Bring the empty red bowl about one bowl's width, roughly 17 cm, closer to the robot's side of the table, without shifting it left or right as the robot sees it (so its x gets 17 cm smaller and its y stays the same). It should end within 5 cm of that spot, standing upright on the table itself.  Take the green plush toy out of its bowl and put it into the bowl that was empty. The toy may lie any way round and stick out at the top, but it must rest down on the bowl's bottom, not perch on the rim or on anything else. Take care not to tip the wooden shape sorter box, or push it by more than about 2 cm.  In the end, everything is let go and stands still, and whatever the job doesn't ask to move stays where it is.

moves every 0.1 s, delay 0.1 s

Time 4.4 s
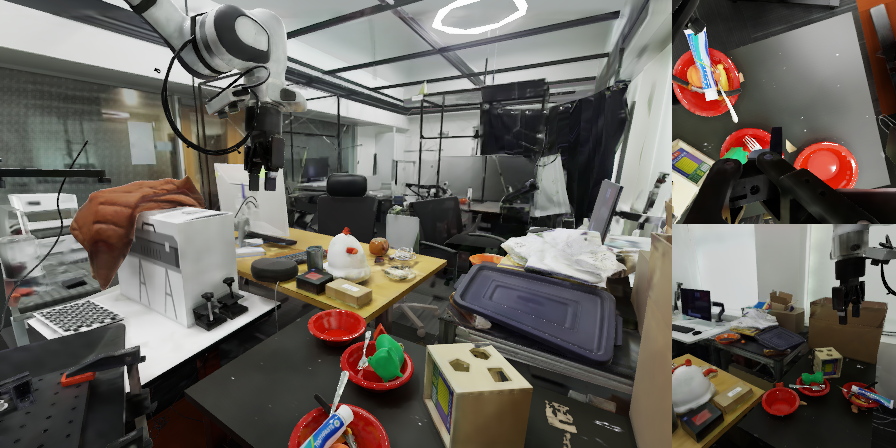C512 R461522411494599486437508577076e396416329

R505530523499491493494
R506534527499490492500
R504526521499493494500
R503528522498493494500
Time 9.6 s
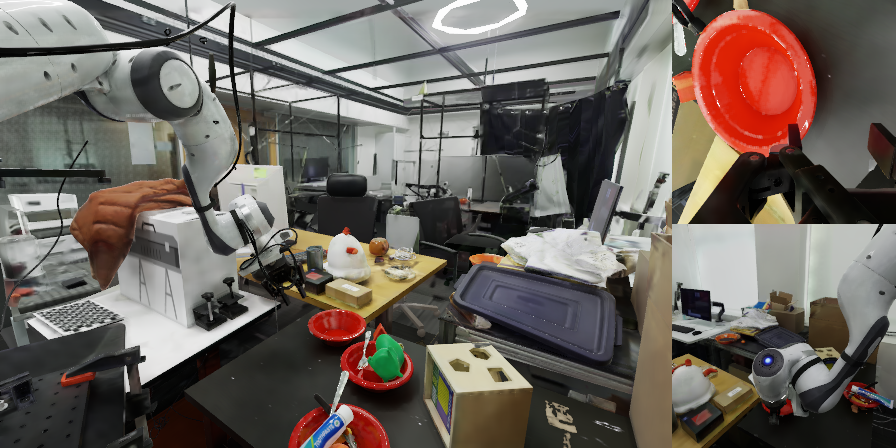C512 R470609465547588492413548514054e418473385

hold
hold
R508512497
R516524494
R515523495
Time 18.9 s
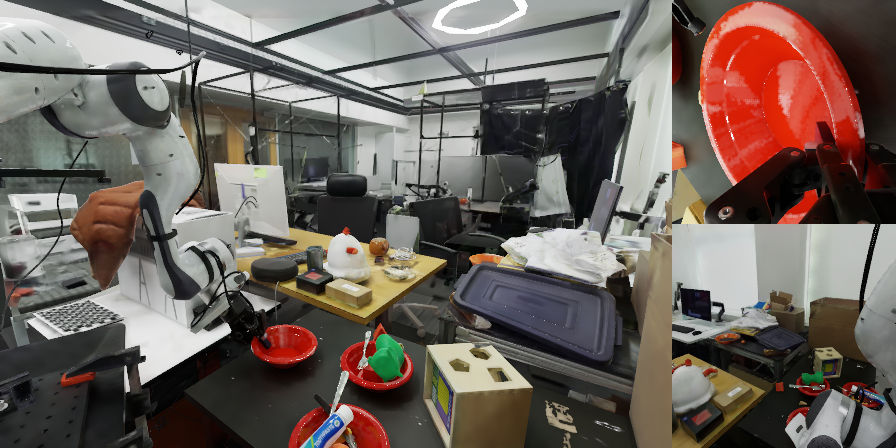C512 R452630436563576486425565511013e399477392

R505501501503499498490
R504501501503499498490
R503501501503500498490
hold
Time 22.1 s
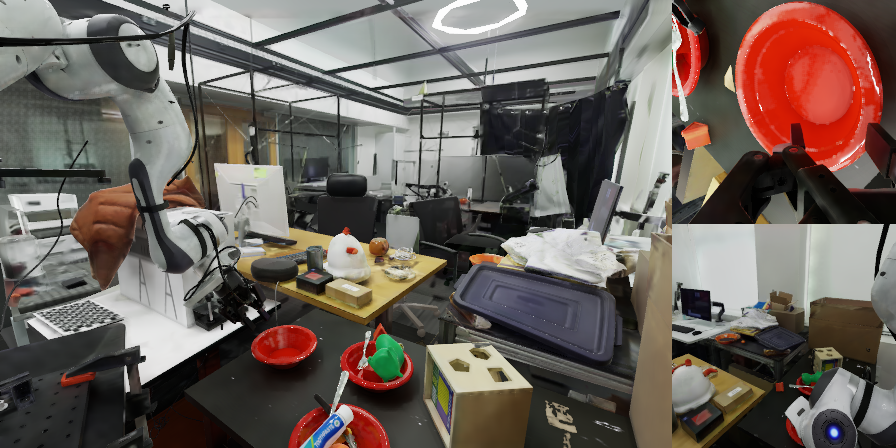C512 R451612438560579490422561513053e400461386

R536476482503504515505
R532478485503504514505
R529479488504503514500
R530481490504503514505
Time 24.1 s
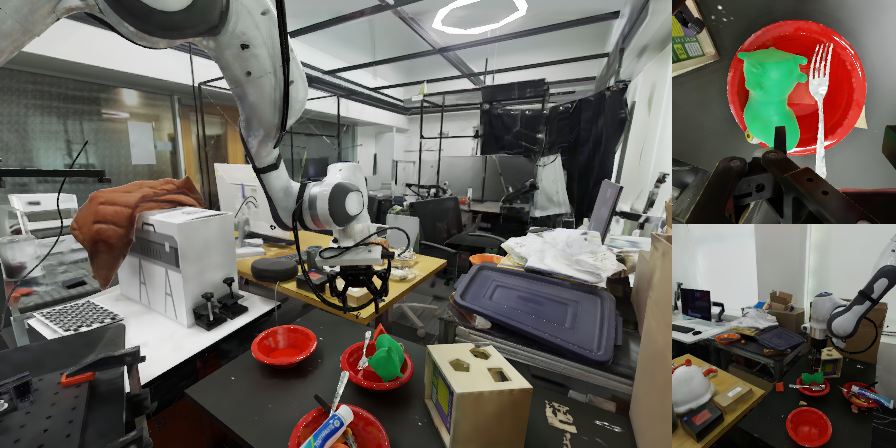C512 R517593414512599497404512527072e449456347

R523513506502503508500
R521512506502503507500
R520511506502503506500
R517511506502503506500
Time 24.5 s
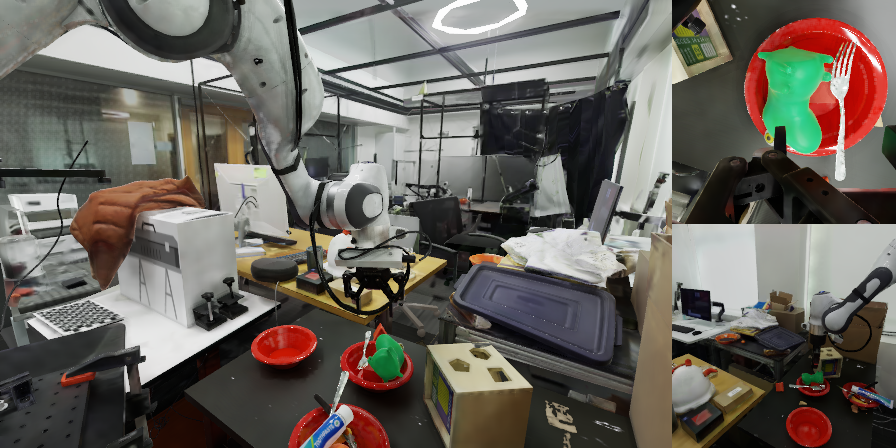C512 R524594413507600498404507528072e452461345

R514511506502502505500
R512511506502502505500
R510510506502502505500
R510510506503503505500
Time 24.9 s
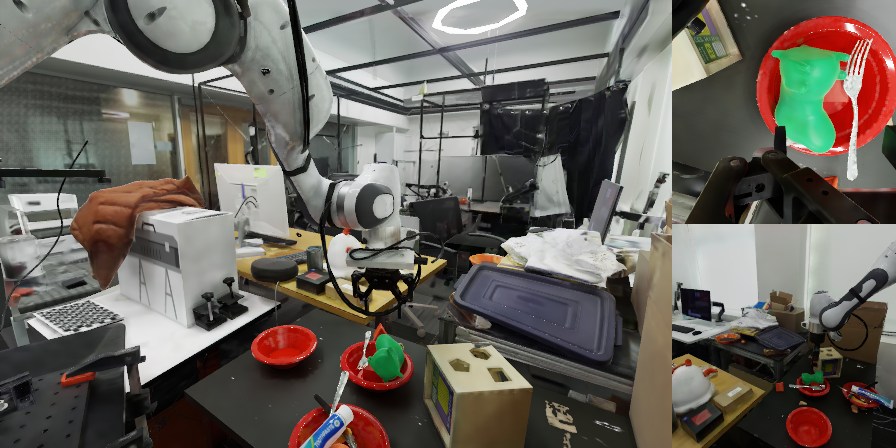C512 R529594412504600498404505528072e454464344

R510510505503503505500
R507510506502502504500
R504510506502502504500
R501510507502502503500
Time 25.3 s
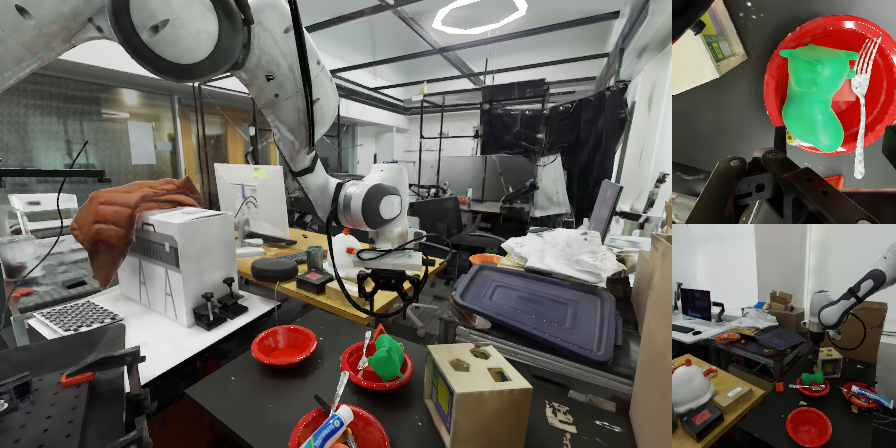C512 R531594412503600499404503528072e455466344

R500509507502502503500
R500509507501502503500
R500509507501502503500
R501508506501502503500
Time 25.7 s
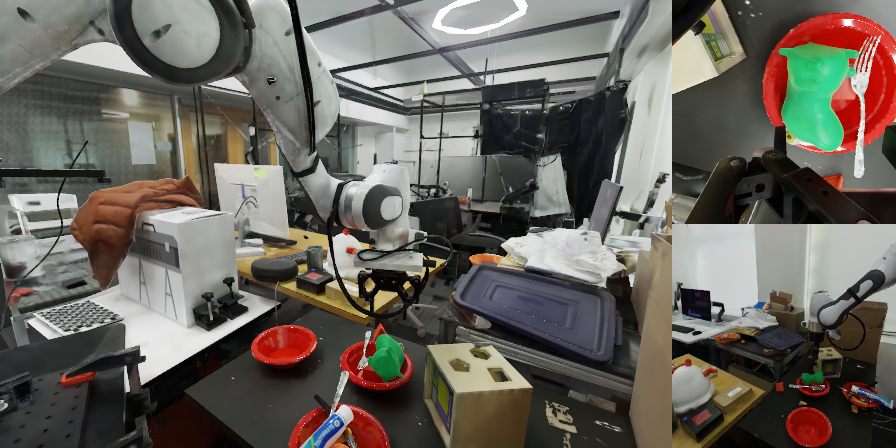C512 R531595412502600499404502529072e456467344

R501506505
R501504503
hold
hold
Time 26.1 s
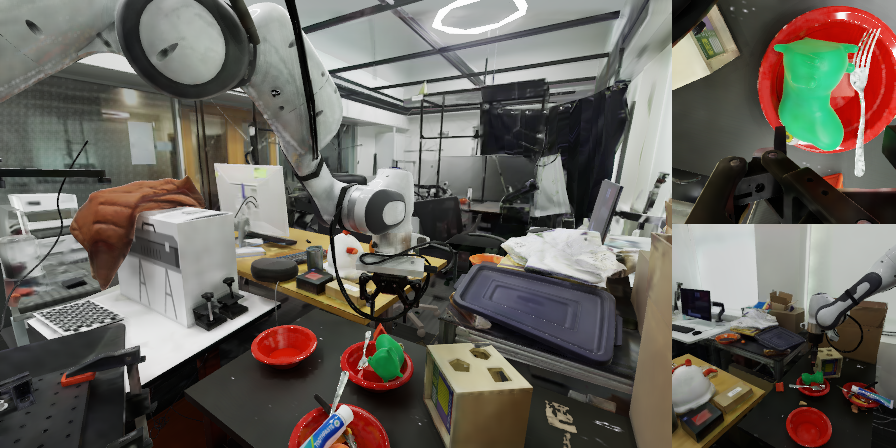C512 R531597414499600500405499530072e457470344

R500498499
R500498498
R499498498
R499499497
R499499497
R499499497
R499499498
R499499498
R499499498
R499499498
R498498499
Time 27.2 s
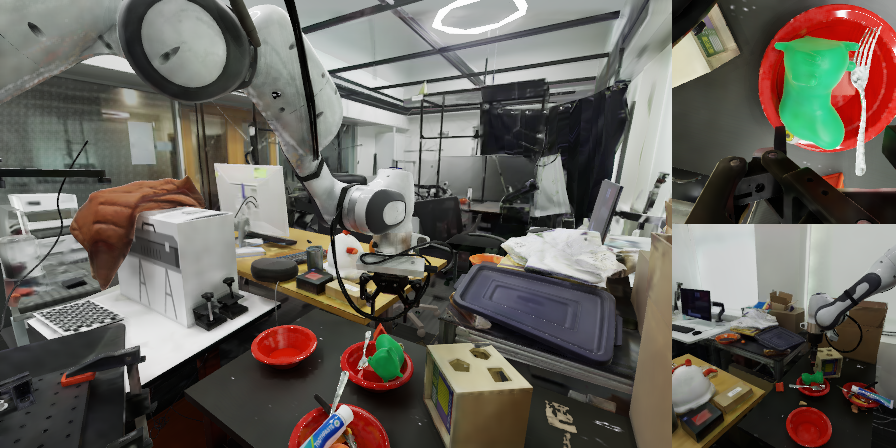C512 R532597414499600500405499530072e457470345

R498498499
R498498499
R499498499
hold
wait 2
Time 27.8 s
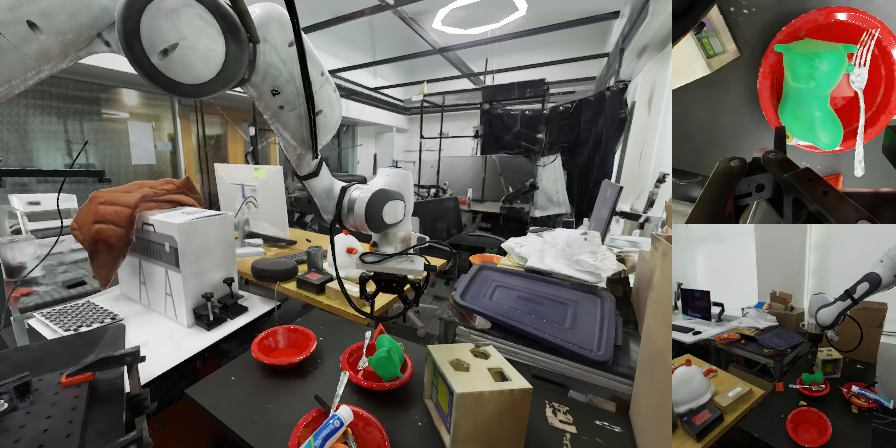C512 R531597414499600500405499530072e456470345

hold
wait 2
R502516500500499499500
R504531499500497499500
R505536500501496499500
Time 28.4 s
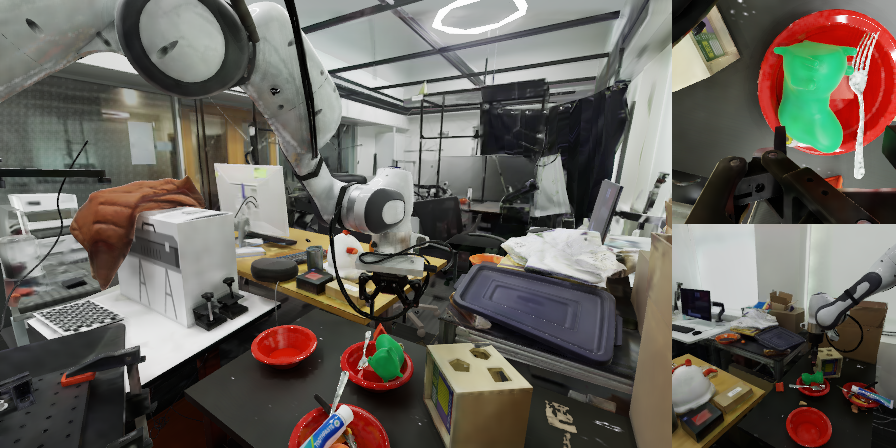C512 R531597413499600499405500530072e456470345

R506545504502497499500
R509548506502498499500
R511546507502498498500
R512535508502498498500
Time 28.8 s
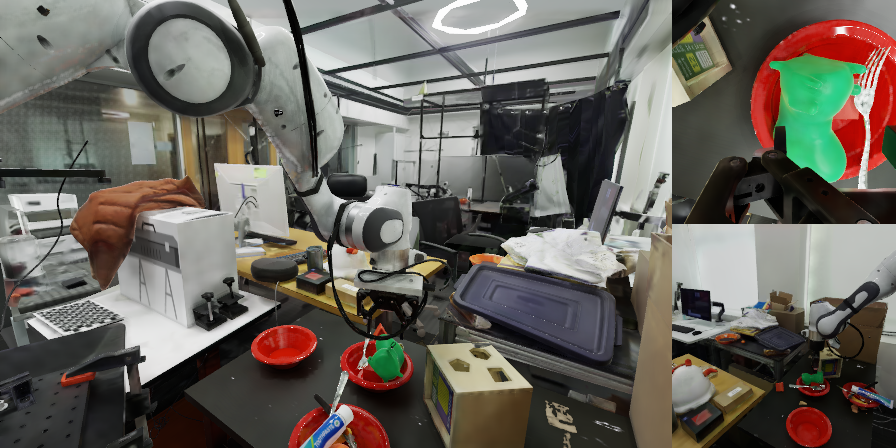C512 R529607411498600498404498528072e458475346

R512531509502499498500
R513527508502499498500
R512526508502499497500
R511525507502499497500
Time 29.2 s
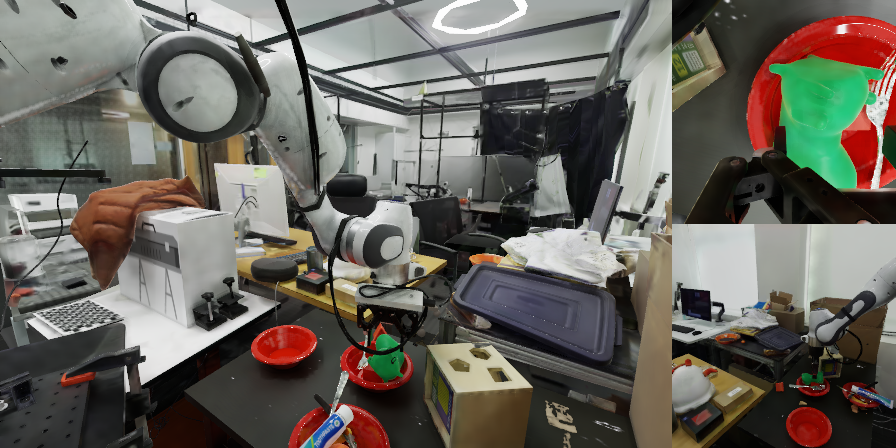C512 R530615411498600499404498527072e458481347

R510523507501499497500
R510521507
R510520507
R510520506
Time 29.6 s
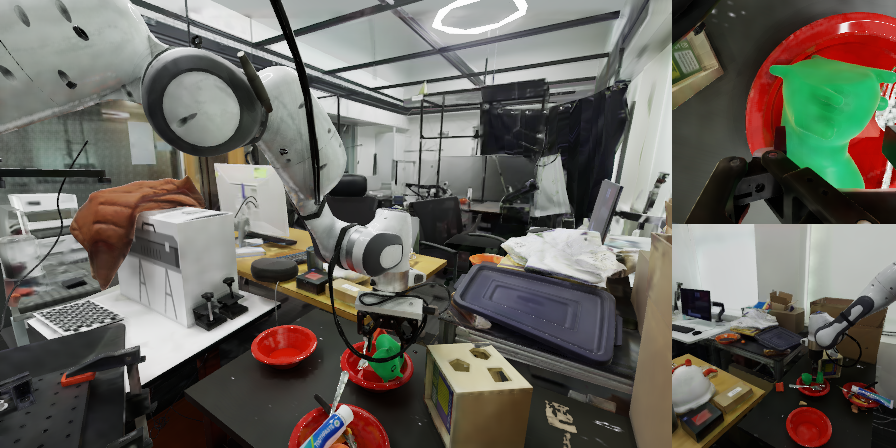C512 R530619412498600499404498527072e459485348

R510520505
R510517505
R510514505
R510512505
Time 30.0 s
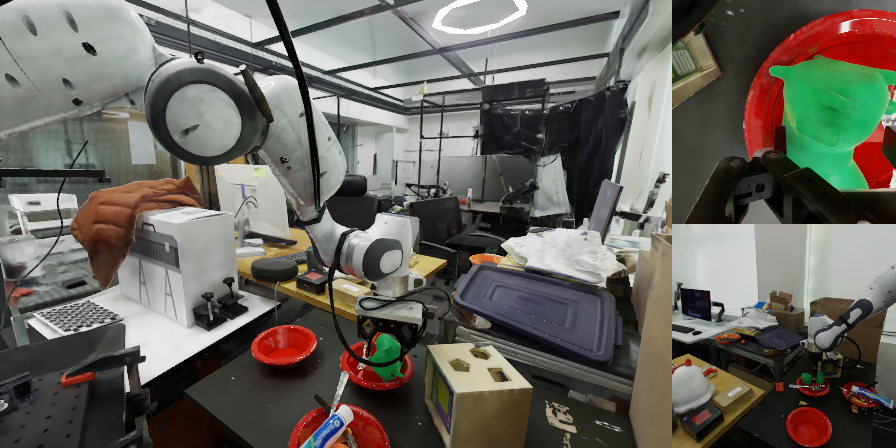C512 R530621412498600498404498527072e459487348

R509510505
R508509505
R506506503
R504503503
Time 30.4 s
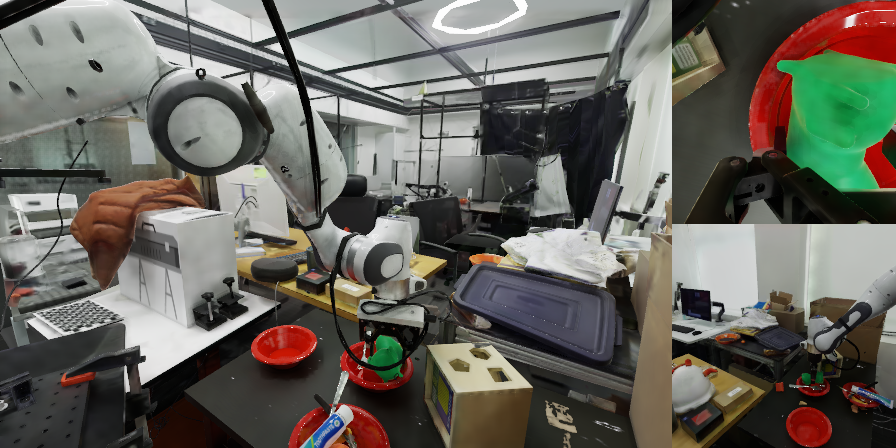C512 R532624413500600499404500527072e459490349

R502500502
R500498501
R498498501
R498498500
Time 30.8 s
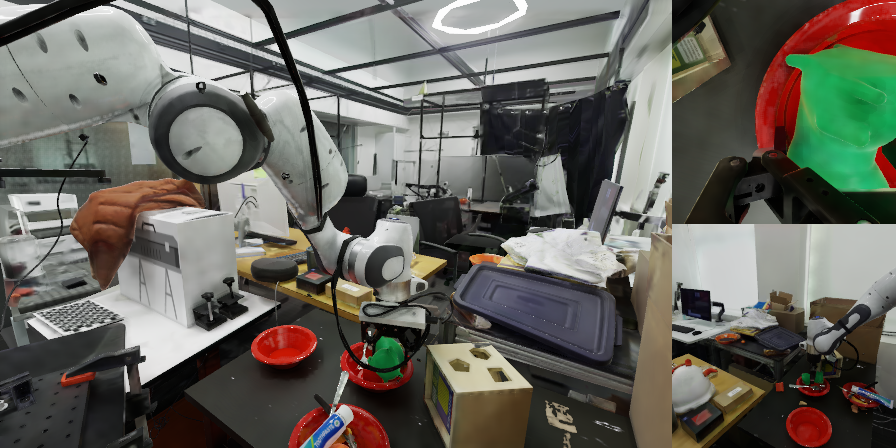C512 R533624413501600500404501526072e459492349

R498499499
R498499498
R498499498
R498499498
R498499498
R498499498
R498499498
R498499498
R498499499
R498499499
